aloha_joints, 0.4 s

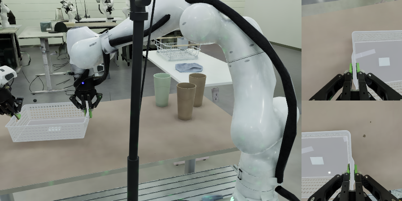R joints 26 26 21 -93 -10 115 63, 477 51 85, -1 -1 -100, -21 -98 1, 14. L joints -25 -7 17 -146 -26 161 26, 537 331 88, 39 -23 -89, -21 -96 16, 13. Camera -533 90 549, 88 -27 -38, -29 -96 0
[-0.428, -0.131, 0.302, -2.543, -0.452, 2.810, 0.462, 0.15, 0.451, 0.453, 0.367, -1.630, -0.172, 2.013, 1.105, 0.16]

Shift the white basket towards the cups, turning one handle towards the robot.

[-0.507, 0.074, 0.324, -2.251, -0.653, 2.564, 0.890, 0.00, 0.472, 0.268, 0.345, -1.893, -0.089, 2.118, 1.475, 0.01]
